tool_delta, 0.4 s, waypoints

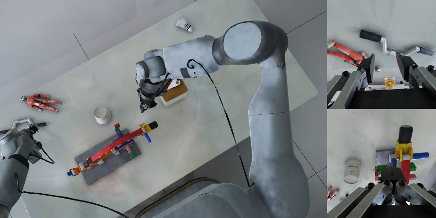R -83 1179 286, -22 93 -30, 50 -16 -85, 0. L -571 1294 247, -29 85 44, -81 2 -58, 36. Camera 1365, 0 97 24, 100 0 0

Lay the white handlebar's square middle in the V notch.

R500500500500500500500 L502500568498499500500
